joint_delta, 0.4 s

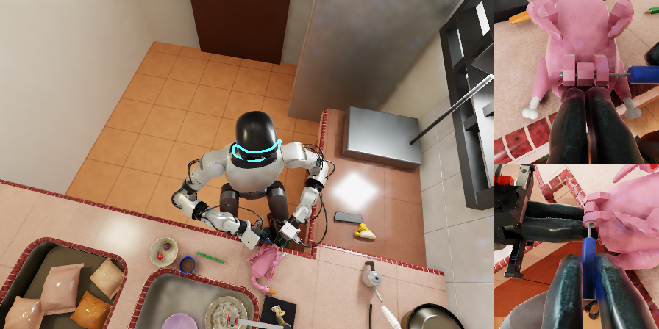R joints -27 -44 38 -26 82 41 -11, 233 16 162, 34 76 -55, 66 -61 -43, 7. L joints -2 44 -24 -26 -32 27 -16, 263 64 133, 61 -64 -47, -72 -69 1, 0. Camera 371 -66 1127, -43 5 -90, 12 99 0

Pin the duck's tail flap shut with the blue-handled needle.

R474525507531504507497493
